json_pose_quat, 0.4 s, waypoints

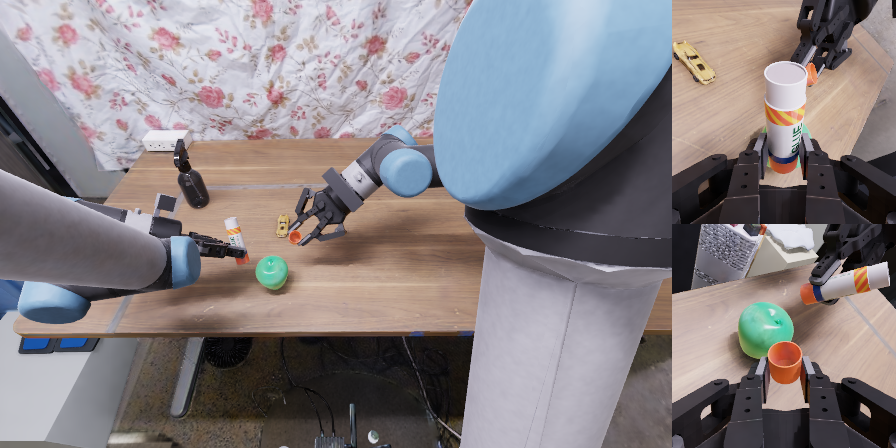R 474 115 106, -30 75 -59, 61 63 49, 25. L 421 248 117, 20 -81 -56, -67 -53 52, 25. Camera 11 37 620, 69 0 -72, -2 -100 -1
{"right": {"position": [0.474, 0.115, 0.106], "rotation": [0.274, -0.239, -0.859, -0.359], "gripper": 0.025}, "left": {"position": [0.421, 0.248, 0.117], "rotation": [0.397, 0.837, -0.278, 0.254], "gripper": 0.025}}

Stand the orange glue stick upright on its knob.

{"right": {"position": [0.432, 0.088, 0.051], "rotation": [0.442, -0.364, -0.791, -0.215], "gripper": 0.000}, "left": {"position": [0.414, 0.269, 0.068], "rotation": [0.261, 0.755, -0.427, 0.424], "gripper": 0.000}}
